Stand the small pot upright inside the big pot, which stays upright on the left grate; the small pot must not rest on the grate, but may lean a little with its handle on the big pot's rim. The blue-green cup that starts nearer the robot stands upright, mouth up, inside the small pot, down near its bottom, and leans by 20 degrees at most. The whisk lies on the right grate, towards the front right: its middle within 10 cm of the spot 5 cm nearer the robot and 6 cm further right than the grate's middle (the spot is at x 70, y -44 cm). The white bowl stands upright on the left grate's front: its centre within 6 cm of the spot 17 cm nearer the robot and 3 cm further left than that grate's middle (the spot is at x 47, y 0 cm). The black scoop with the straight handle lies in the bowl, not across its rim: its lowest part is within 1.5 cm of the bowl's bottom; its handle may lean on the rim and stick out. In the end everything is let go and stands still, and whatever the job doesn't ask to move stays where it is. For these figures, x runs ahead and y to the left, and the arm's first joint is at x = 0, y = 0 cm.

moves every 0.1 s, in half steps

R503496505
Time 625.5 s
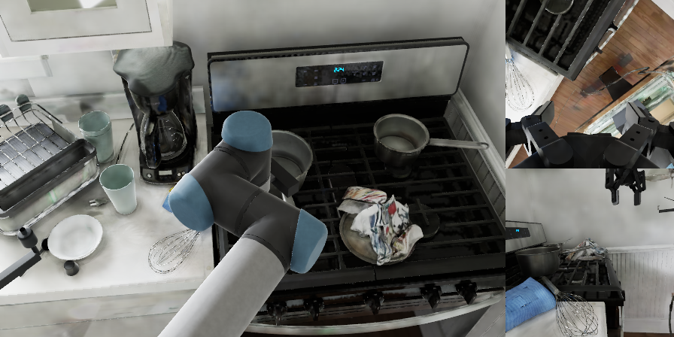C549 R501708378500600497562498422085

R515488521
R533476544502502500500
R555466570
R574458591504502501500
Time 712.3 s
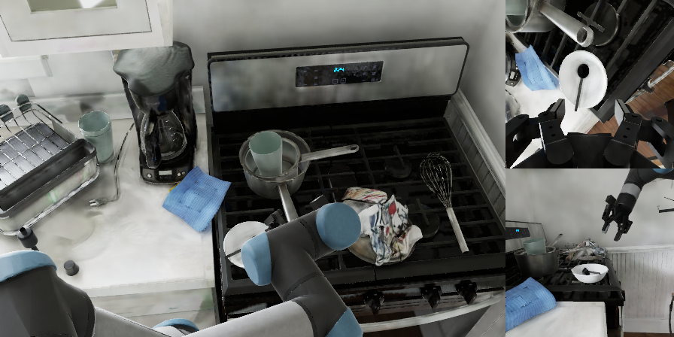C549 R516732391470586541556550434060

hold
hold
hold
hold
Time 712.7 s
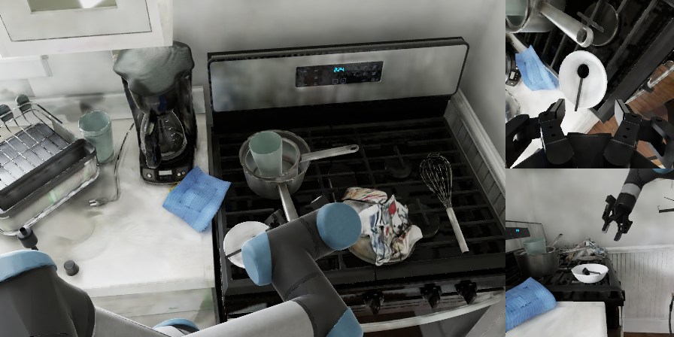C549 R516732391470586541556550434060

hold
hold
hold
hold
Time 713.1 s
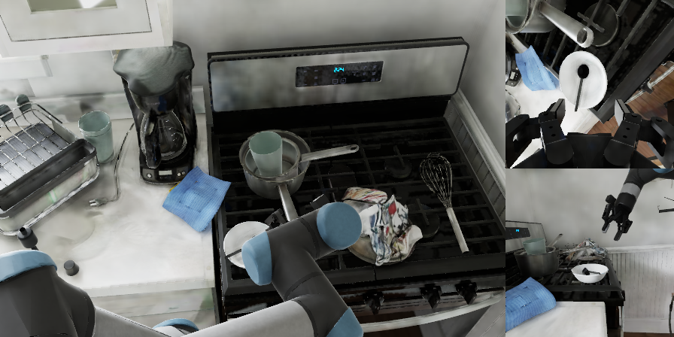C549 R516732391471586541556550434060

hold
hold
hold
hold
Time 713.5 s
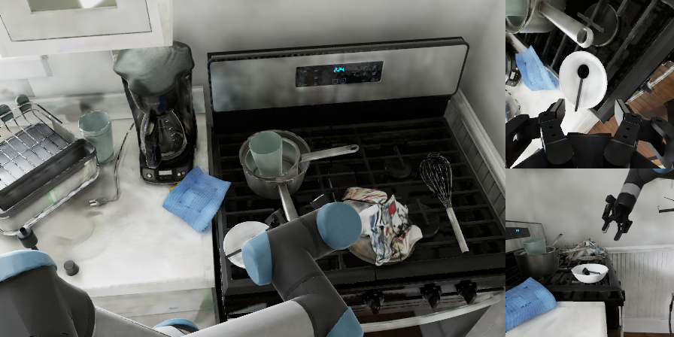C549 R516732391471586541556550434060

done
